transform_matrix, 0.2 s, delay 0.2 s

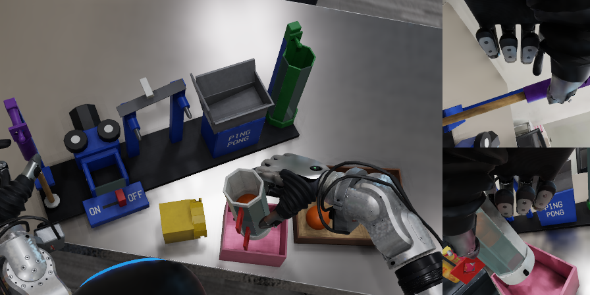R 227 -194 140, -25 73 -63, -97 -22 13, 46, tips 8 -74 140, 8 -138 138, 15 -88 86, 26 -93 78, 38 -100 70. L 377 87 190, 68 -73 -3, 73 68 -4, 37, tips 3 78 132, 4 133 131, 11 95 81, 26 99 78, 41 103 69. Camera 2 12 865, 40 -24 -89, -34 -94 9
right matrix: 0.043 -0.968 -0.248 0.227 -0.645 -0.217 0.732 -0.194 -0.763 0.129 -0.634 0.140; gripper: 0.046; thumb: 0.008 -0.074 0.140; index: 0.008 -0.138 0.138; middle: 0.015 -0.088 0.086; ring: 0.026 -0.093 0.078; little: 0.038 -0.100 0.070
left matrix: -0.044 0.732 0.680 0.377 -0.006 0.681 -0.732 0.087 -0.999 -0.036 -0.026 0.190; gripper: 0.037; thumb: 0.003 0.078 0.132; index: 0.004 0.133 0.131; middle: 0.011 0.095 0.081; ring: 0.026 0.099 0.078; little: 0.041 0.103 0.069

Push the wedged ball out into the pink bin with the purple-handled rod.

right matrix: 0.043 -0.968 -0.246 0.227 -0.645 -0.215 0.733 -0.194 -0.763 0.127 -0.634 0.140; gripper: 0.000; thumb: 0.008 -0.073 0.140
left matrix: -0.036 0.738 0.674 0.383 -0.010 0.675 -0.738 0.077 -0.999 -0.033 -0.017 0.191; gripper: 0.036
